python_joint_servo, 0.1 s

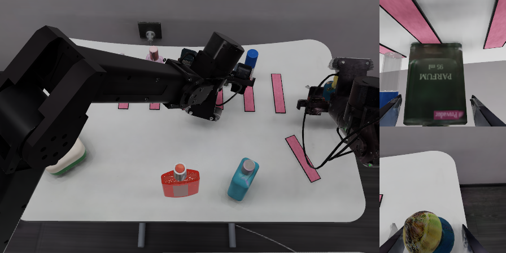R joints -1 118 31 54 2 0, 413 -323 43, 82 -6 -57, -7 -100 0, 59. L joints -45 137 90 4 -22 163, 463 -73 72, 72 -22 -66, 31 95 1, 76. Camera -5 -5 691, 45 -1 -89, 0 -100 1
right.servo_j([-0.021, 2.053, 0.534, 0.940, 0.029, 0.008])
right.gripper.move(0.059)
left.servo_j([-0.778, 2.385, 1.571, 0.078, -0.387, 2.853])
left.gripper.move(0.076)

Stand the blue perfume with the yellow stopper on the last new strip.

right.servo_j([-0.023, 2.056, 0.536, 0.944, 0.028, 0.007])
right.gripper.move(0.060)
left.servo_j([-0.787, 2.348, 1.546, 0.066, -0.393, 2.844])
